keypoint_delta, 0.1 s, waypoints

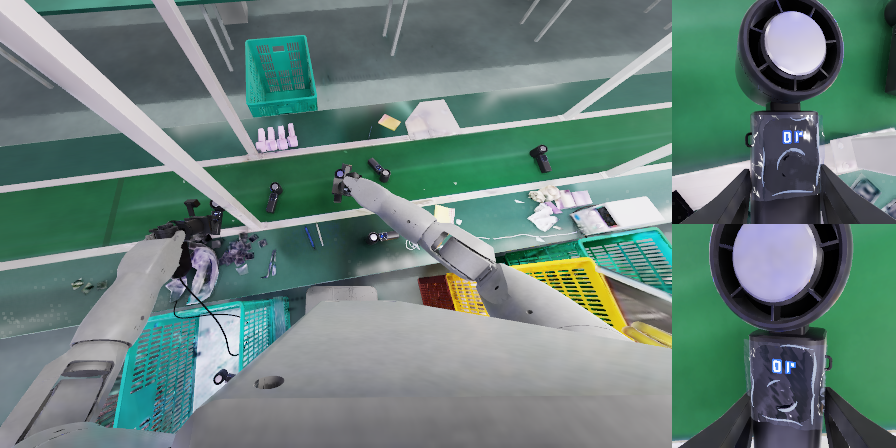R 25 814 463, -22 90 38, 96 26 -5, 40. L -524 780 288, 14 81 57, 99 -15 -3, 40. Base. Camera 918, 1 94 33, 100 -1 0

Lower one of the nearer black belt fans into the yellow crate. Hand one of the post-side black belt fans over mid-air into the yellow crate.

R501490496538511498460490502 L504483490443503512523489507 B499500500
